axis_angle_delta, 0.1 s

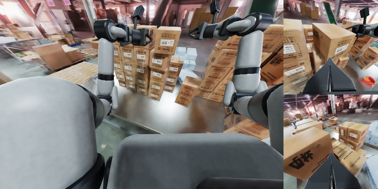R 653 -233 576, 83 53 -18, 51 -85 -16, 0. L 591 4 559, 57 -80 -21, -79 -60 14, 0. Base. Camera 62 62 653, 71 0 -70, -1 -100 -1

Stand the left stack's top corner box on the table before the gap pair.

right position: -0.9 0.5 -0.8; rotation: 0.85 0.40 -0.34 2.1; gripper: 0.1
left position: 0.2 0.2 0.3; rotation: -0.57 0.78 -0.27 1.1; gripper: 0.0
base: 0.0 0.0 0.0
